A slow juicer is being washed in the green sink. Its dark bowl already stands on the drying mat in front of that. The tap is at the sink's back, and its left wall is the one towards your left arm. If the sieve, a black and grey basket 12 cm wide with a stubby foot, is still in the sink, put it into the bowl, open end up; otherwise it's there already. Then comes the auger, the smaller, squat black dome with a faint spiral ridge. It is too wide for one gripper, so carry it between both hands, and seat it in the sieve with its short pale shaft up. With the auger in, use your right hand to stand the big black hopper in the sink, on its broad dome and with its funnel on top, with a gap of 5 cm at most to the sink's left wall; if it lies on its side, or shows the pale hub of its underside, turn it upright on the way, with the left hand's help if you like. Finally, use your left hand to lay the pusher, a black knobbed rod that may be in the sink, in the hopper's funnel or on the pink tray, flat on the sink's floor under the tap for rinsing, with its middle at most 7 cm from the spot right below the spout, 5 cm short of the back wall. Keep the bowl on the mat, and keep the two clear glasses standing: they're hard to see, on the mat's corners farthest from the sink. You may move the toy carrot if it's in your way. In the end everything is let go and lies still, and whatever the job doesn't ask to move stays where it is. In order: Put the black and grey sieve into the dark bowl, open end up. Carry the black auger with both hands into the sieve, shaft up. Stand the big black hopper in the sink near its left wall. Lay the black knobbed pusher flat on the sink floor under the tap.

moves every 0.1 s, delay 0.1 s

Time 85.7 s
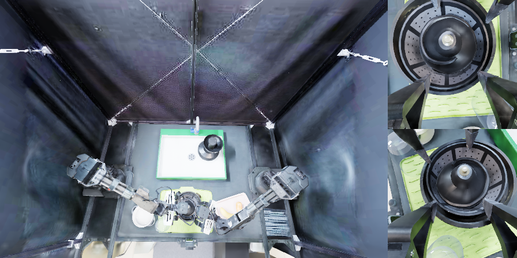C564 R510753253430566526541507591062 L489755252544590497499497400062

R502502501 L499498503
R502502501
hold
R501502501 L499502501
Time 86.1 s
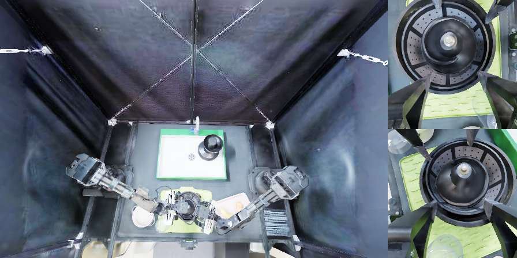C564 R510753253430566526541507591062 L489754252544590497499497400062

L499502501
hold
L499502501
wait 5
R508492497 L494489500
R517484494 L488478500
R524479500504498498500 L481472505
R528479505508495495500 L477472508501501501500
R527484523513492490495 L471474520
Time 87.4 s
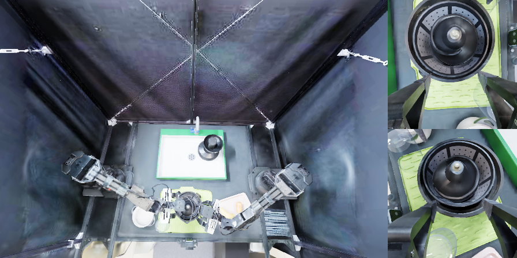C564 R516748255431567528540503592062 L485747255545589498500497400062

R526488539517491486495 L465477530501501503500
R525491550518490482492 L462478540500500503500
R523494558517491481494 L462480545500499503500
R523495559515491480492 L461482546499497502500
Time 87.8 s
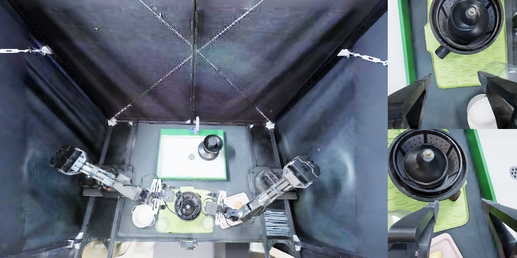C564 R524742269438571534524476594054 L472737266543590498497499400062

R523496558513491480494 L461483545498497501500
R523495558511491480492 L462483546498495499500
R523495557509492480494 L462484546498493498500
R523496557506492480492 L463484544499491497500
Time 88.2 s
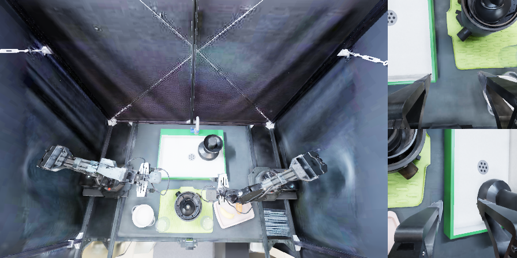C564 R531738290451578540502455589044 L458729283546589499501498400062

R523496556504493480495 L464485542499489497500
R522496556502493481493 L472489533499490498500
R520494555500492483495 L479494525499491499500
R518492553498492485492 L490499512499496501500
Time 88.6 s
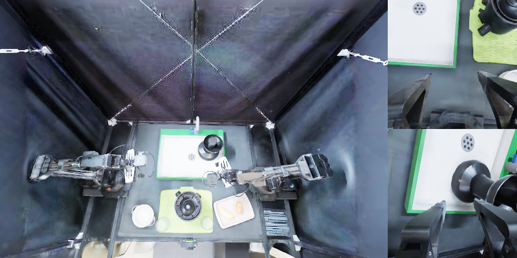C564 R538736309465584541481450585036 L447722297552586504512498401062

R517492552497493487494 L498503503499499503500
R512493540497495490495 L502506499499500503500
R508495530497496493500 L503505498
R501499514497498497500 L503505498
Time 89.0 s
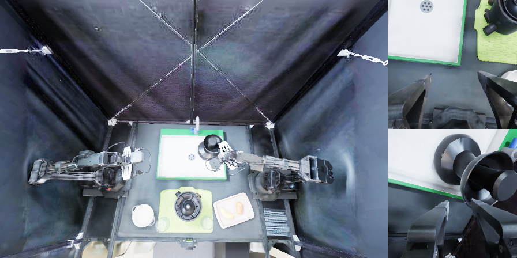C564 R545733329477590538462456581028 L444721301552585507516498401062

R497501505 L504506497499501503500
R495501500 L504504498
R494501499 L502502499
R494501499
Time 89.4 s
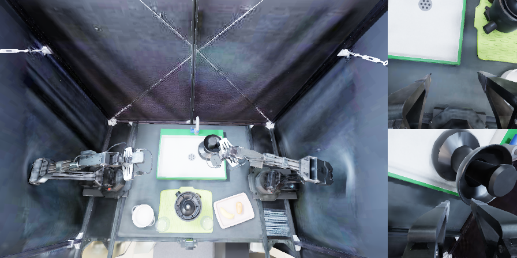C564 R546733332478590537461457582027 L445722300550586506515498401062

R496501499
R497500500
hold
hold
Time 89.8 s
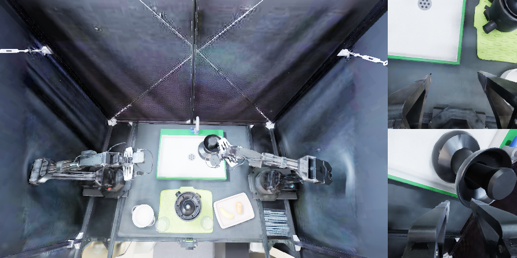C564 R545733332478591536461458582027 L445722300550586506515498401062

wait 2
R499510504499500499500
R497519510498500499500
R497525512
R499527510
